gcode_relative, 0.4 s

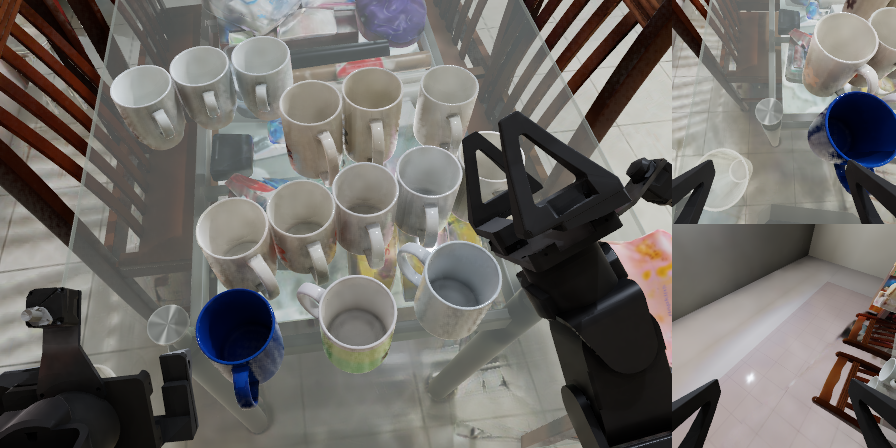R 581 -80 293, 71 50 49, 57 0 -82, 100. L 451 229 138, 67 4 -74, 10 -99 3, 99. Camera 333 31 578, 52 2 -85, 1 -100 -2

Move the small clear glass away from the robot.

T1 G91 G1 X0.0 Y0.0 Z0.0 A0.0 B0.0 C0.0 S99.7
T2 G91 G1 X-41.1 Y42.2 Z-5.7 A2.7 B-1.4 C-1.9 S100.0
